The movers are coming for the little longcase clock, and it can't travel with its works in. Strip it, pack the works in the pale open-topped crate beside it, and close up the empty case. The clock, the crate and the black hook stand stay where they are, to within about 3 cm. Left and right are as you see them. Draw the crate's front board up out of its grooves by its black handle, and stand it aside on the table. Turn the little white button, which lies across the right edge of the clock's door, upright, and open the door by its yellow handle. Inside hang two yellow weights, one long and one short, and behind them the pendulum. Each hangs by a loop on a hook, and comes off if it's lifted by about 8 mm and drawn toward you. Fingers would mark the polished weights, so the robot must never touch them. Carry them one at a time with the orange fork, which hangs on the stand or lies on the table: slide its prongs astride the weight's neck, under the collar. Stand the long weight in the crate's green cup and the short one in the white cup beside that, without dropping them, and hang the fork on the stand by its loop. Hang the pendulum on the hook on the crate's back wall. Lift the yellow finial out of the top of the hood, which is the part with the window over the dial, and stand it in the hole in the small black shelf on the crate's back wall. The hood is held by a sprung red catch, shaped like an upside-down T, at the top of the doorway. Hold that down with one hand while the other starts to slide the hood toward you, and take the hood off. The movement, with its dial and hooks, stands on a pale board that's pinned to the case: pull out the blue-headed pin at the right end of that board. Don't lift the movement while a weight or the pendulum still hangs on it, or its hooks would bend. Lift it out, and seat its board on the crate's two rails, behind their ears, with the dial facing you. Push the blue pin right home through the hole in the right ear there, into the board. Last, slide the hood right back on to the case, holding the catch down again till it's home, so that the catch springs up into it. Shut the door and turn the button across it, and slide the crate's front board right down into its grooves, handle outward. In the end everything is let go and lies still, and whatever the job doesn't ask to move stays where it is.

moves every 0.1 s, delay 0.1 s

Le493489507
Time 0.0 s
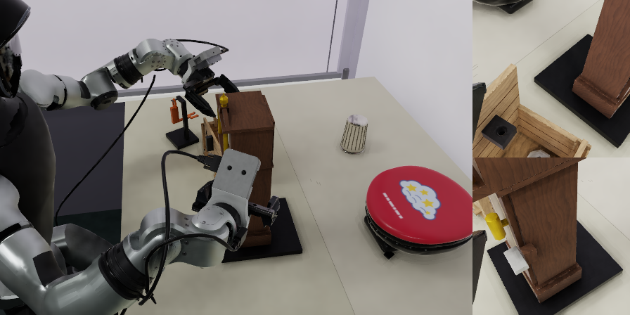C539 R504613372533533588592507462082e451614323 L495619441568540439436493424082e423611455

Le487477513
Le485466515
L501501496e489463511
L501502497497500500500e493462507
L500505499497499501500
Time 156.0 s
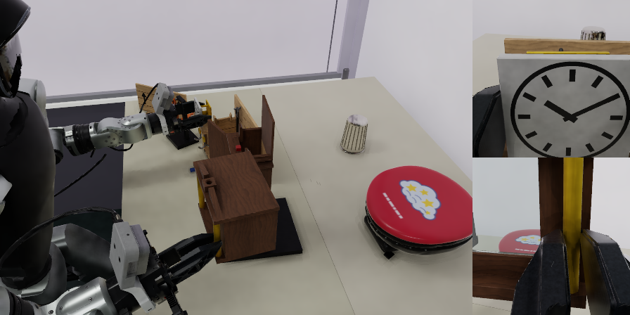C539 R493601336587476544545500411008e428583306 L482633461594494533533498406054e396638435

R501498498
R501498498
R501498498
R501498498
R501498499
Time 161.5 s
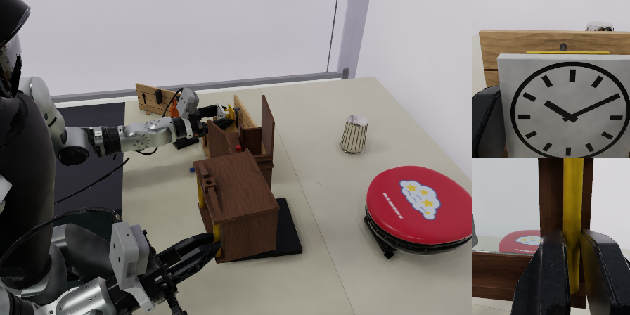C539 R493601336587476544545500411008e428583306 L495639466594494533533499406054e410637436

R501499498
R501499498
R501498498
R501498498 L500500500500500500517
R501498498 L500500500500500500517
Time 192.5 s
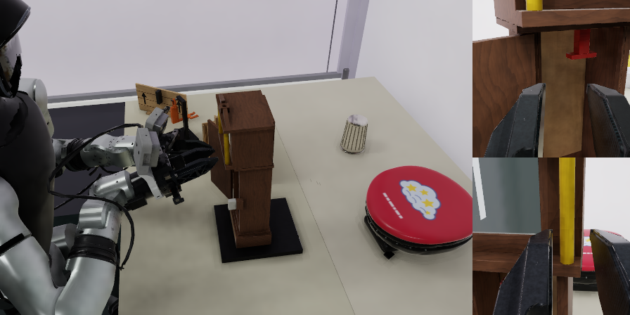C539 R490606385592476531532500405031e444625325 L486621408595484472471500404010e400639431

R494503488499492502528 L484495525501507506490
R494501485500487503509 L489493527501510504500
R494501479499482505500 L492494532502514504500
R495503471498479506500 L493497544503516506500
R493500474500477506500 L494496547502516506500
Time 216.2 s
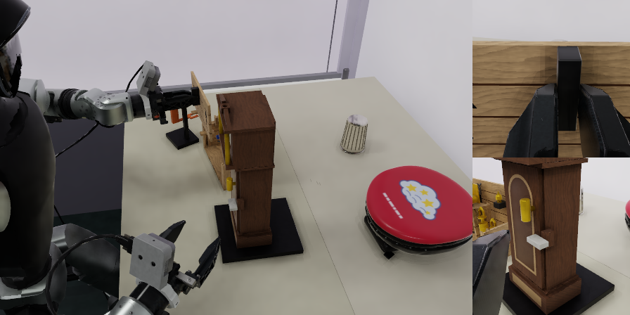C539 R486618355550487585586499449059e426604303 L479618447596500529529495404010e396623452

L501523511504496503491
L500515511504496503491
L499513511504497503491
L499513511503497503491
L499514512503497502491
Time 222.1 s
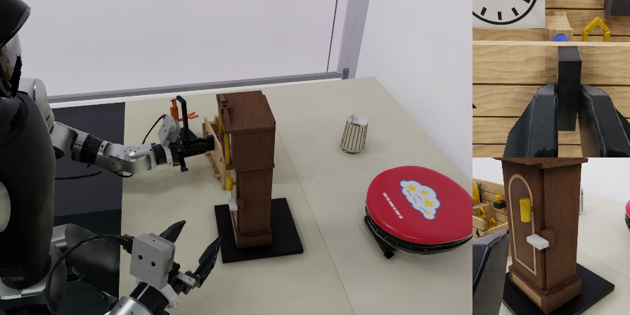C539 R486618355550487585586499449059e426604303 L485650452595500532532499405013e400636439

L500503499500500501517
L501501498
L501501498
L501500497
L501499497
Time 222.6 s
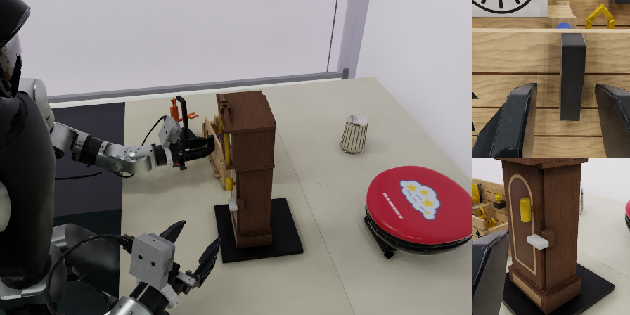C539 R486618355550487585586499449059e426604303 L484652452595502532532500405030e399636439

L493499495
L484499493
L479497491500501499530
L481495491500501499530
L484495492500501499519
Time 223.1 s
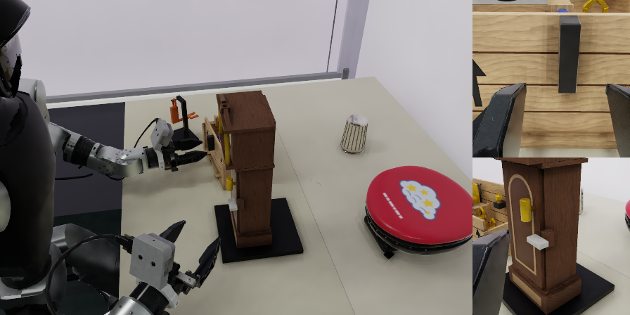C539 R486618355550487585586499449059e426604303 L478652450595502532532499405056e395635439

L488496494
L491495495
L492494496
L492495496
L492495496
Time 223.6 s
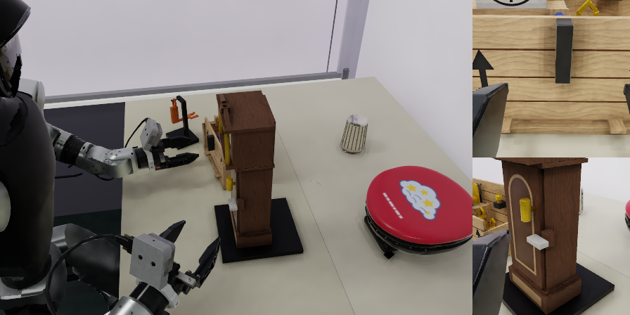C539 R486618355550487585586499449059e426604303 L474650448595501532532499405059e390634439

L492496496
L493496497
L495498498
L497500498
L498501499
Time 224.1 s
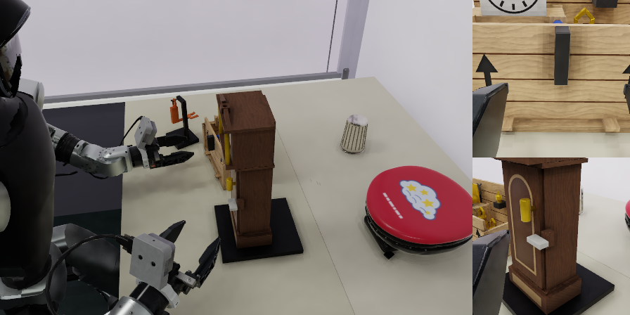C539 R486618355550487585586499449059e426604303 L472649448595501532532499405059e388633439

L498501499
L498501499
L499501499
L499501499
L498502499
L499501499
hold
hold
L499501499
L499501499
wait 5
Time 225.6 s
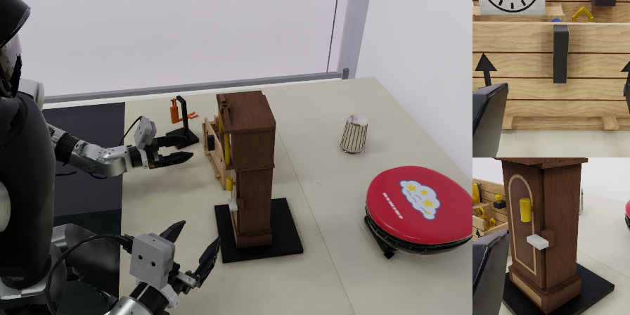C539 R486618355550487585586499449059e426604303 L472649447595501532532499405059e388633439

hold
hold
hold
hold
hold
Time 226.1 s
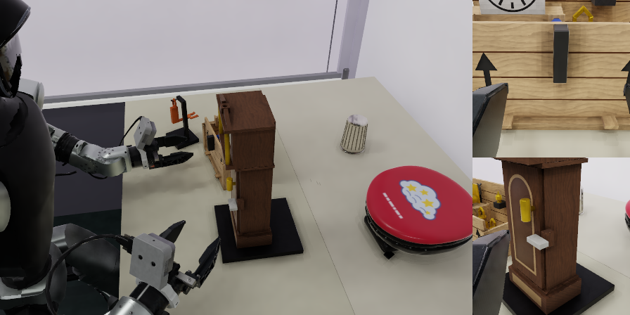C539 R486618355550487585586499449059e426604303 L472649447595501532532499405059e388633439

hold
hold
hold
hold
hold
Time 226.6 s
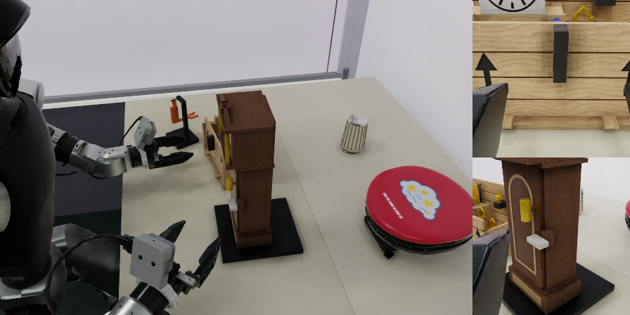C539 R486618355550487585586499449059e426604303 L472649447595501532532499405059e388633439

done
